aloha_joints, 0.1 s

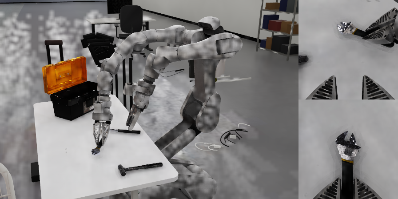R joints 8 -7 -121 -50 94 -40 19, 415 43 43, 26 35 -90, 80 -59 1, 21. L joints -27 54 118 -113 -145 35 50, 293 141 154, 37 -11 -92, -25 -97 1, 44. Base. Camera 906 1473 824, -45 -83 -34, -88 48 0
[-0.470, 0.946, 2.063, -1.980, -2.533, 0.615, 0.877, 0.37, 0.141, -0.118, -2.116, -0.865, 1.642, -0.704, 0.337, 0.17, 0.000, 0.000, 0.000]

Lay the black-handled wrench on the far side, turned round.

[-0.465, 0.936, 2.064, -2.000, -2.425, 0.626, 0.779, 0.38, 0.204, -0.198, -2.115, -1.018, 1.654, -0.710, 0.303, 0.00, 0.000, 0.000, 0.000]
